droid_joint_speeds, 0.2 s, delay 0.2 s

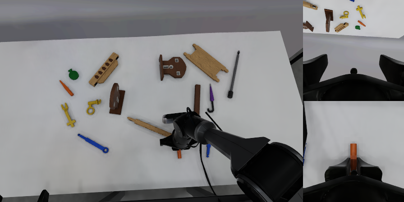R joints 31 129 -66 12 43 23, 243 -85 16, -20 -1 -98, -6 100 0, 13. L joints 3 0 -26 -2 62 0, 116 306 303, 85 1 -53, -5 100 -5, 99. Camera 177 18 774, 31 -1 -95, -3 -100 0

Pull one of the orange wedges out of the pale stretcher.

[0.04, -0.05, 0.11, 0.03, -0.07, 0.01, 1.00, 0.00, 0.00, 0.00, 0.00, 0.00, 0.00, 0.00]
